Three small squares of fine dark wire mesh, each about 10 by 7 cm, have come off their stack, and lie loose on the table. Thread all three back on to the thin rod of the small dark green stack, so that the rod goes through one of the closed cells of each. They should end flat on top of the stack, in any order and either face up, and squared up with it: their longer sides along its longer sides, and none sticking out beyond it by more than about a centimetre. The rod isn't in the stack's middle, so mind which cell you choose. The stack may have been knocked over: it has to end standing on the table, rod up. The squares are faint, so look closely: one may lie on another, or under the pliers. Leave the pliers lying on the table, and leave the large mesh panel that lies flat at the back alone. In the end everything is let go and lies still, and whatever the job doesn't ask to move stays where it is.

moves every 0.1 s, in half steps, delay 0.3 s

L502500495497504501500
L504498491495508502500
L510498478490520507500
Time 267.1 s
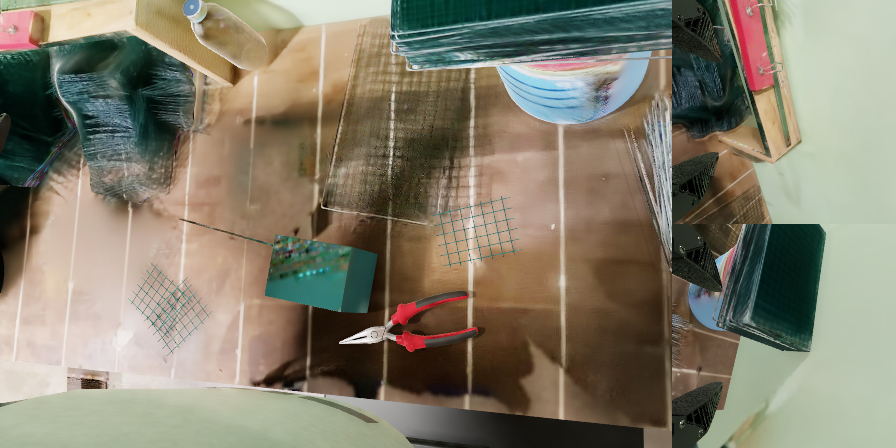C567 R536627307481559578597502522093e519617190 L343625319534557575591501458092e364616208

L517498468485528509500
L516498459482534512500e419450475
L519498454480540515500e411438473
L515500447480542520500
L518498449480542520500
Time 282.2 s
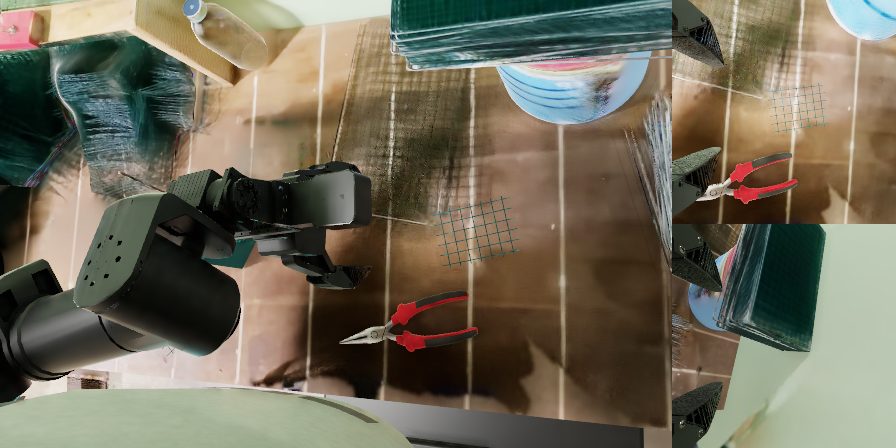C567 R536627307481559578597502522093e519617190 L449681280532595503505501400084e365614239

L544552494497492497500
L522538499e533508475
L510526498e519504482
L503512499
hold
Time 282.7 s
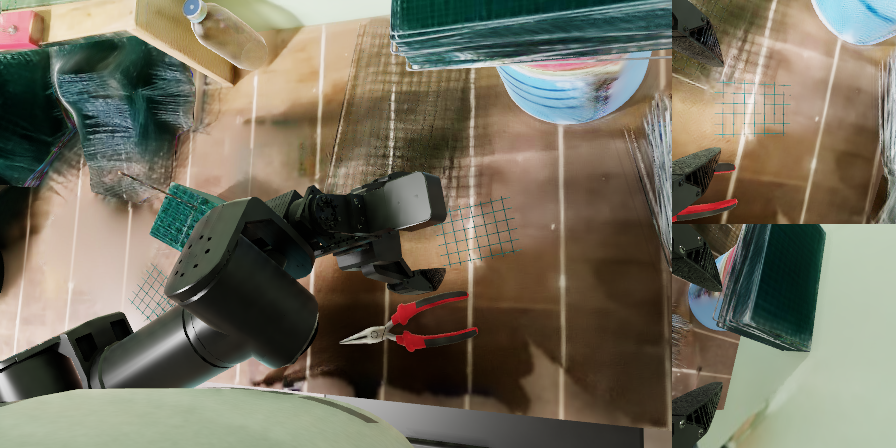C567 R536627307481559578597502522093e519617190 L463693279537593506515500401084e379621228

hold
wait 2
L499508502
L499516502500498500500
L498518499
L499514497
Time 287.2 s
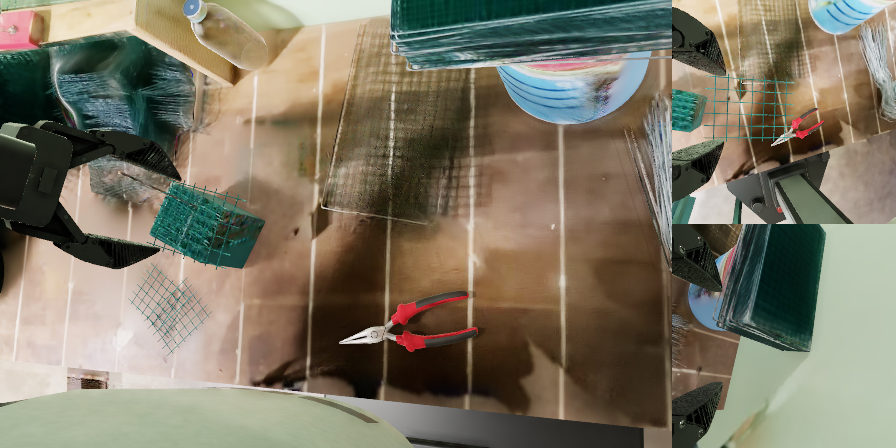C567 R536627307481559578597502522093e519617190 L401626281537592487467500405068e325579227

L426508533500508500490e486464492
L441524528502508501490
L468528512500506500490
L489524506e489468504
L499512502e489468504
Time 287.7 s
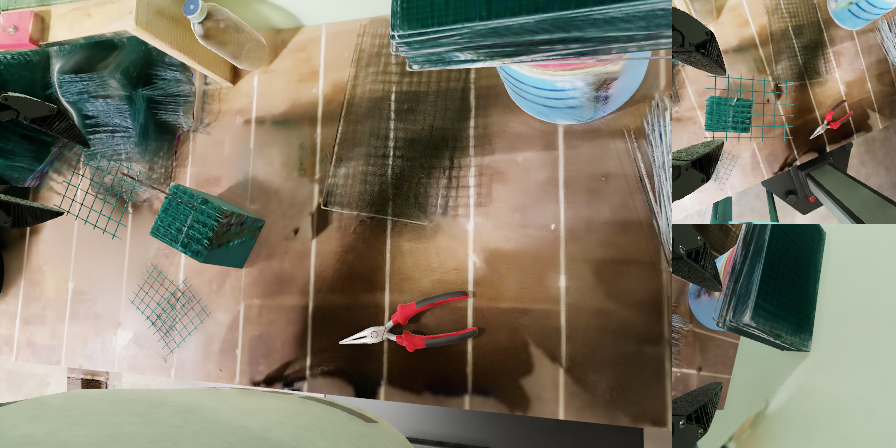C567 R536627307481559578597502522093e519617190 L379624290534593484457500409068e321572222

L496504498
L501500498
hold
hold
L500504500500504500490
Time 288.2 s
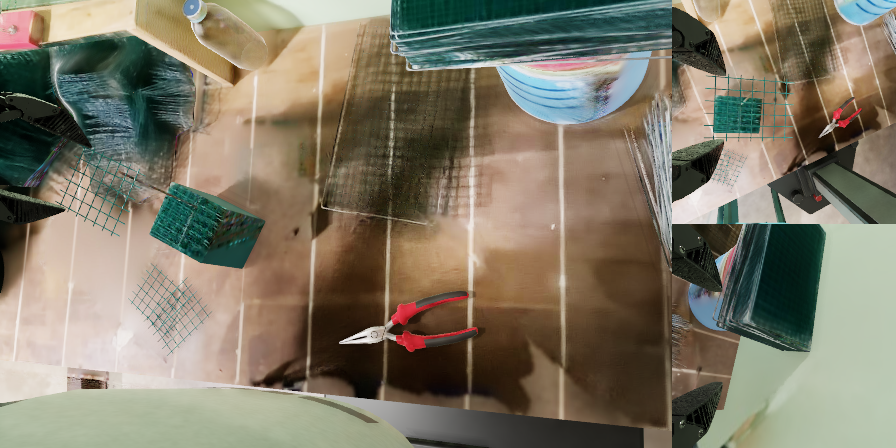C567 R536627307481559578597502522093e519617190 L377627291534593484458500409068e320568222

L498510499
L496518500
L497522501e496482500
L496532498e495478502
L495536496
L494548495
L492558494
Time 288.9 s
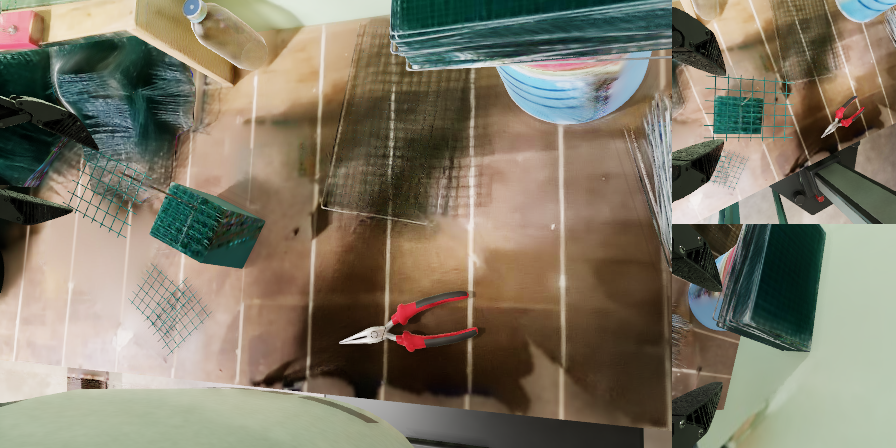C567 R536627307481559578597502522093e519617190 L377632291534593484456501410068e319566223

L490566493
L493566492
L493564492
L491564496
L489564495
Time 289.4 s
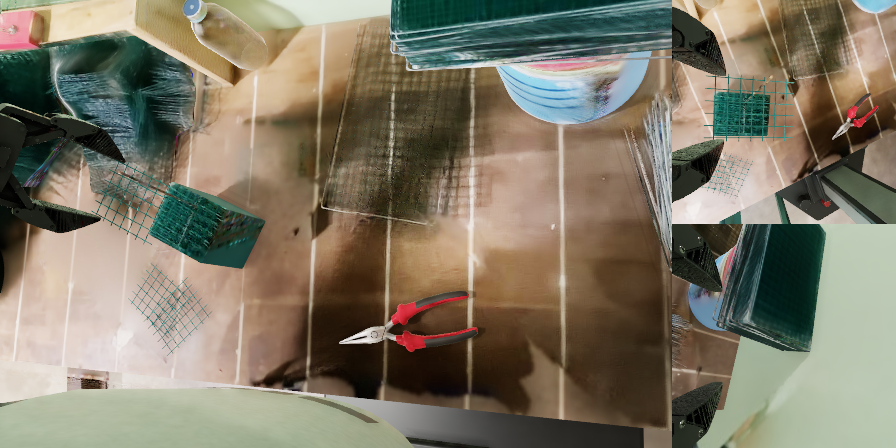C567 R536627307481559578597502522093e519617190 L375645290534593484456501410068e319564224

L488564492
L490562493
L497562497
L503550499
L502538501
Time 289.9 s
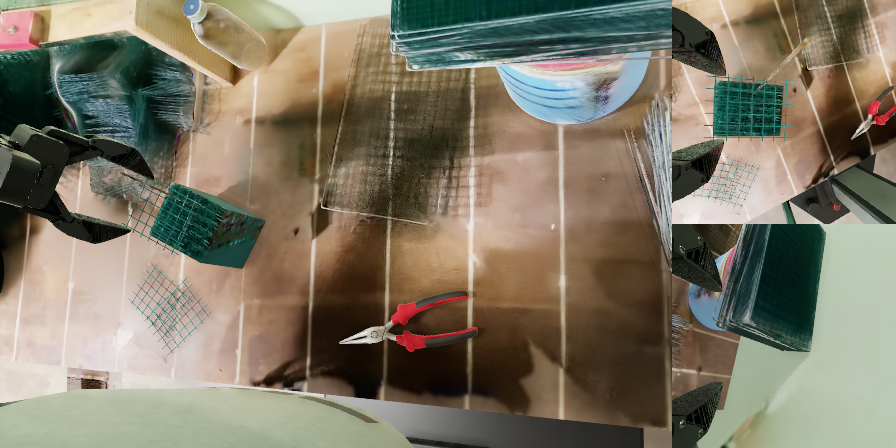C567 R536627307481559578597502522093e519617190 L372663289533593483456500410068e319564229

L502524501
L502516501
L504508502503502499516
L504502502501502498516
L502500501500500500513
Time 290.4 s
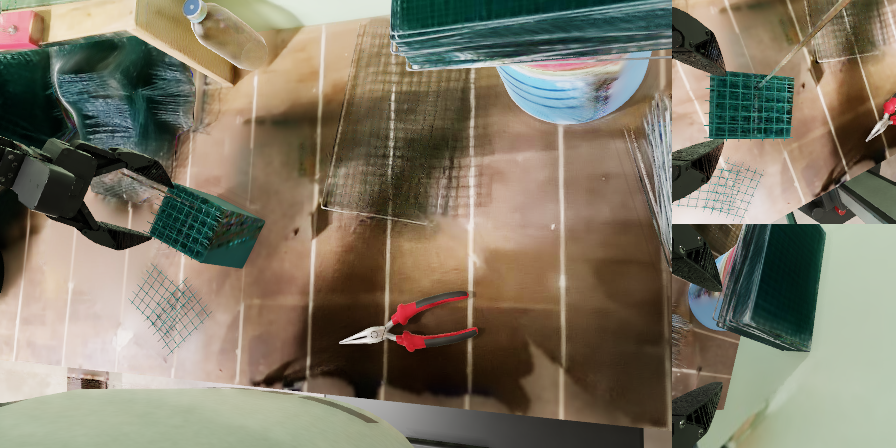C567 R536627307481559578597502522093e519617190 L372672289534593483456500410068e322574228

L502500501500500500506
hold
hold
hold
hold
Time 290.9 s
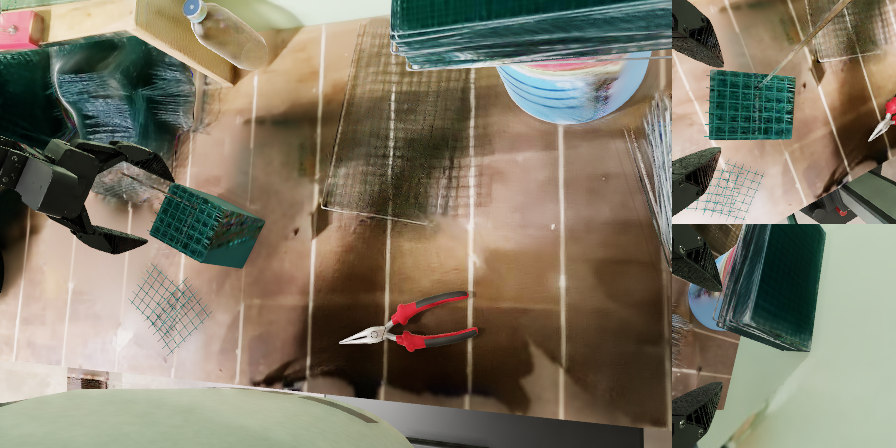C567 R536627307481559578597502522093e519617190 L372673289534593483456500410083e322573228

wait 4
L496490498
L494480495
L477474488502488501500
L467476481500480500500
L470486478498488505500
L464496464498480505500e505550401
L461494450499460497500e520580342
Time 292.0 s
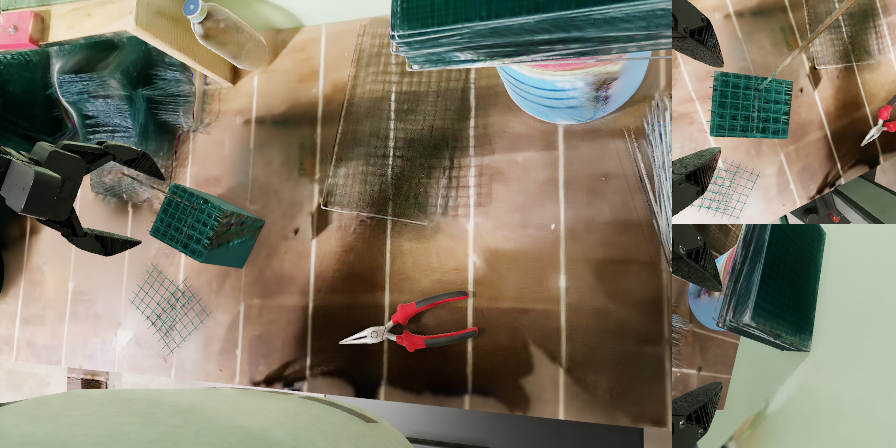C567 R536627307481559578597502522093e519617190 L369668288538592488464503407083e320568223

L450504445501452498500
L457512445503454499500
L464526438501454498500
L469534438500454500500
L477542435498456499500
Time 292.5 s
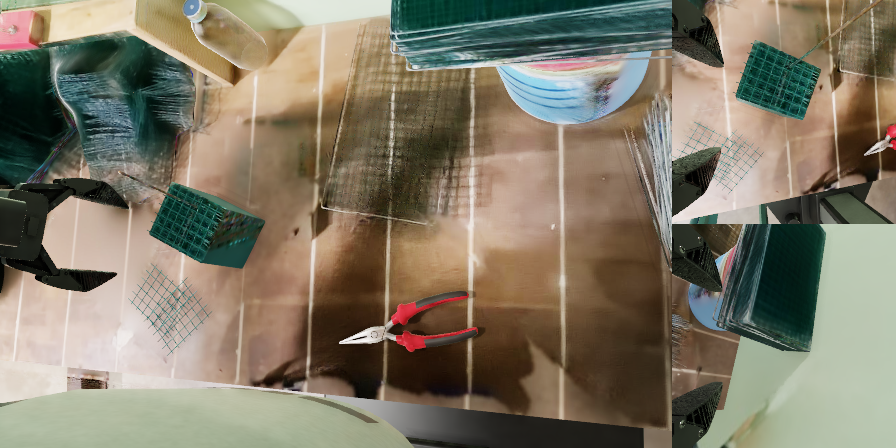C567 R536627307481559578597502522093e519617190 L358668276537593498492501400083e324570201

L484546438498456499500
L488550440498456499500
L494554440500456500500
L499556445498458499500
L504556447498460499500
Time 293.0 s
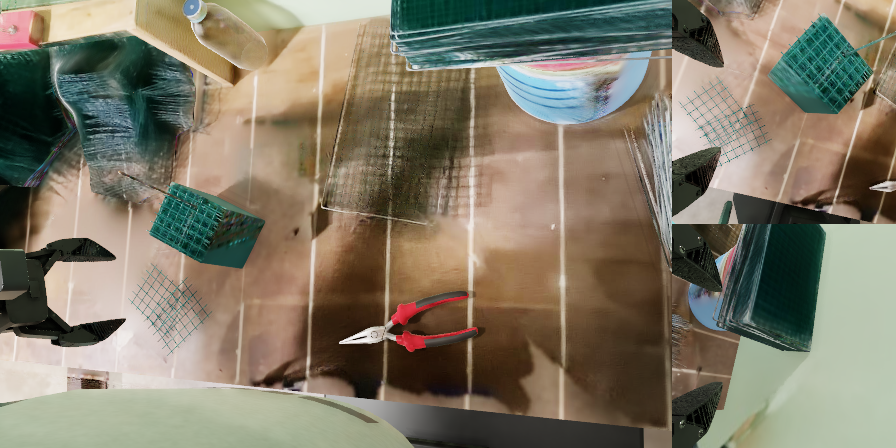C567 R536627307481559578597502522093e519617190 L352679262535593513533501405083e335574180

L503550460498466499500e554526463
L505542469499472497500e548526471
L501528487501480498500
L500520491500488500500
L498508499
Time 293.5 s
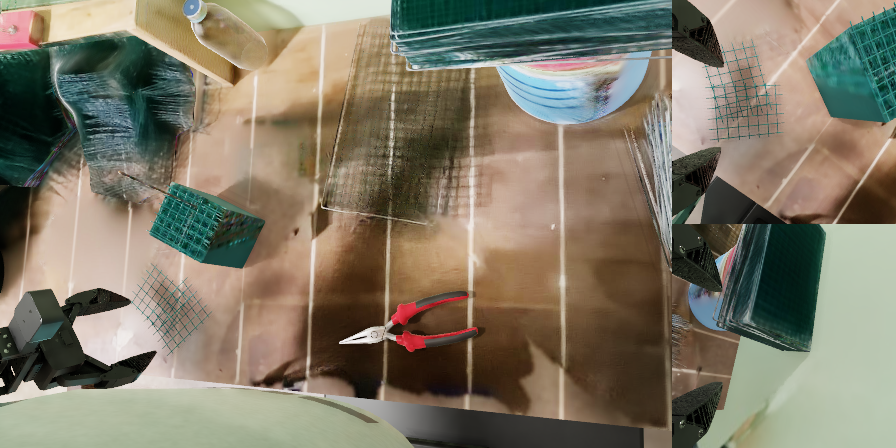C567 R536627307481559578597502522093e519617190 L352692251530593523561500421083e347578169

hold
hold
hold
L496508498501498503500
L496516498500498504500
